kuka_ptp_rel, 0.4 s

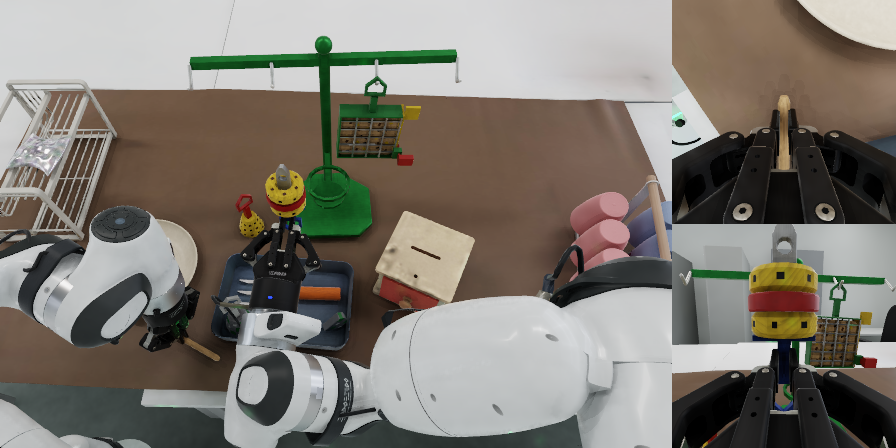R joints 63 19 16 -122 -105 83 140, 380 93 232, 98 -9 17, -9 -100 1, 12. L joints -33 -39 3 -172 3 126 -92, 232 302 39, -12 6 -99, 89 -43 -13, 9. Camera -14 -2 856, 52 2 -85, 3 -100 0

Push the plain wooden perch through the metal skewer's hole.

R: GRIP(0.0)
L: PTP_REL {A1 -0.12, A2 -1.33, A3 0.32, A4 0.10, A5 -0.02, A6 -0.96, A7 0.50}
L: GRIP(0.0)
